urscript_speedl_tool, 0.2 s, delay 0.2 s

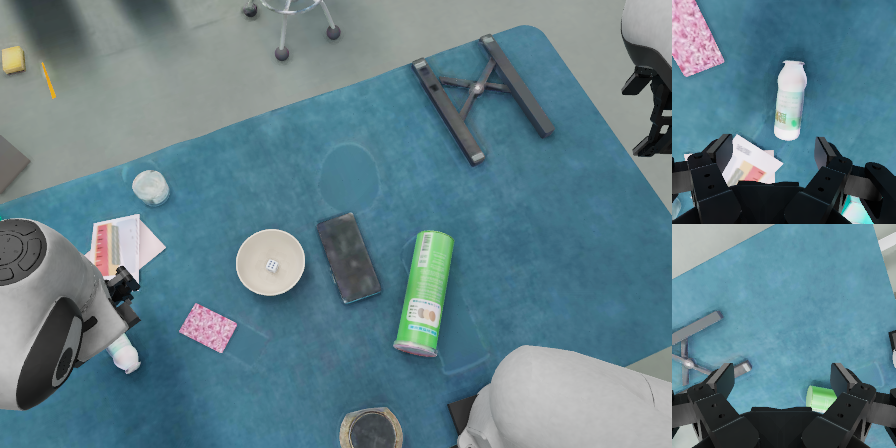R 388 576 368, 0 100 0, -5 0 -100, 85. L -352 777 155, -15 99 2, -74 -10 -67, 72. Camera 891, 0 93 36, 100 0 0

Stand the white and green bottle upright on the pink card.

speedl(in_tool([0.000, 0.000, 0.000, 0.00, 0.00, 0.00]), a=5) # right
rq_move(1) # right
speedl(in_tool([-0.007, 0.026, 0.001, 0.01, 0.01, 0.06]), a=5) # left
rq_move(38) # left
